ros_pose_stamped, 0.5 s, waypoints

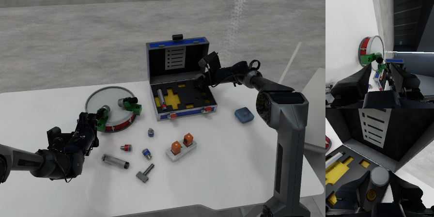R 591 -231 82, 62 44 -65, 59 -80 2, 46. L 359 189 124, 91 -12 -40, 38 -11 92, 48. Camera -107 13 723, 65 -8 -76, -10 -99 2
right_pose: {position: {x: 0.5912, y: -0.2308, z: 0.0816}, orientation: {x: -0.862, y: -0.288, z: -0.400, w: 0.122}}
right_gripper: {position: 0.0458}
left_pose: {position: {x: 0.3587, y: 0.1886, z: 0.1238}, orientation: {x: 0.644, y: 0.532, z: 0.373, w: 0.404}}
left_gripper: {position: 0.0483}

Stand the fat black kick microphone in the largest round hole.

right_pose: {position: {x: 0.5923, y: -0.2316, z: 0.0808}, orientation: {x: -0.862, y: -0.288, z: -0.400, w: 0.122}}
right_gripper: {position: 0.0577}
left_pose: {position: {x: 0.3588, y: 0.1885, z: 0.1241}, orientation: {x: 0.644, y: 0.532, z: 0.373, w: 0.405}}
left_gripper: {position: 0.0491}
